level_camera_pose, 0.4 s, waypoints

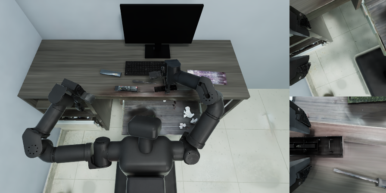R 156 1034 630, 0 100 0, -12 0 99, 57. L -403 986 469, 0 100 0, -43 0 -91, 44. Camera 1159, 0 88 48, 100 0 0
R539758407500600500488500599057 L399746367500600500457500409044

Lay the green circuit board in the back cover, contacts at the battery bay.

R535750403498600500488499599057 L399746367500600500457500409045
